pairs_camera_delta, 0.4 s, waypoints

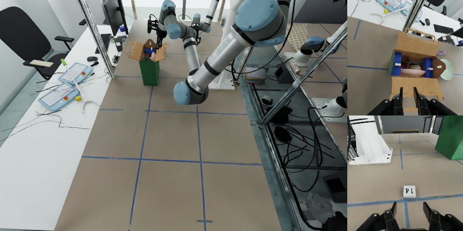R 215 -753 1644, -11 99 10, -99 -12 7, 66. L -118 -511 1110, -31 29 91, -2 -95 30, 29. Camera 996, 1 -56 -83

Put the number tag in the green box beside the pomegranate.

R: position x=+0 y=+0 z=+0 rotation rx=-0.1 ry=+0.1 rz=+0.1 grip=-1 | L: position x=+24 y=+4 z=+4 rotation rx=-4.8 ry=+2.2 rz=+25.1 grip=+1
